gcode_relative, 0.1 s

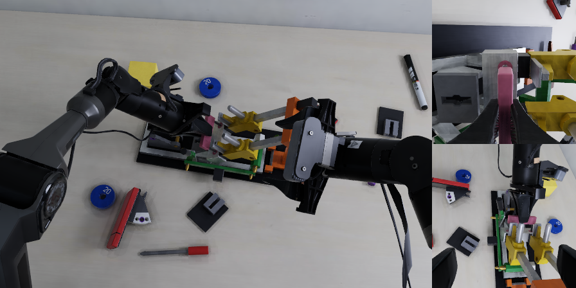R 287 -81 287, 27 70 -66, 96 -13 26, 83. L 404 53 100, 5 -71 -71, -5 -71 70, 11. Camera -1 -14 951, 40 4 -91, 10 -99 0

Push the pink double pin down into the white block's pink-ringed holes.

T1 G91 G1 X0.0 Y0.0 Z0.0 A0.0 B0.0 C0.0 S83.6
T2 G91 G1 X0.0 Y-1.1 Z-1.5 A0.0 B0.0 C0.0 S0.0
